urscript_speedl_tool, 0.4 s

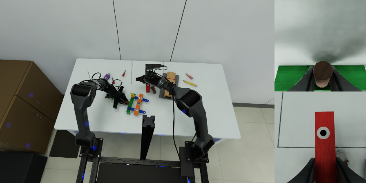R 65 908 609, -1 87 50, 100 1 0, 26. L -88 990 479, 62 77 -17, 26 0 96, 20. Camera 1016, -1 87 49, 100 1 0

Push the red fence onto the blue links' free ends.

speedl(in_tool([-0.028, 0.113, -0.119, -0.08, -0.01, 0.12]), a=5) # right
rq_move(255) # right
speedl(in_tool([0.000, 0.000, 0.000, 0.00, 0.00, 0.00]), a=5) # left
rq_move(255) # left
